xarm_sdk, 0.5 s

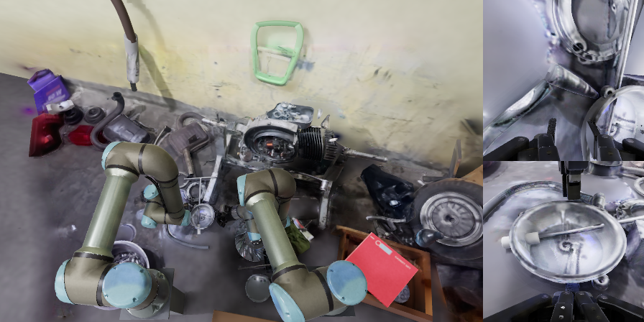R 435 130 15, 9 70 -70, 99 -13 0, 0. L 460 298 43, 2 -37 -93, 5 -93 38, 36. Camera -114 -8 1547, 52 -1 -85, -1 -100 0
right.set_servo_cartesian([435.5, 130.1, 14.6, 179.8, -45.3, 82.9])
right.set_gripper_position(4)
left.set_servo_cartesian([459.8, 298.1, 43.2, 158.0, 0.2, 3.2])
left.set_gripper_position(348)

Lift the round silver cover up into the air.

right.set_servo_cartesian([435.3, 130.1, 14.6, 179.9, -45.2, 83.0])
right.set_gripper_position(1)
left.set_servo_cartesian([458.7, 295.9, 33.4, 157.9, 0.2, 3.2])
left.set_gripper_position(346)
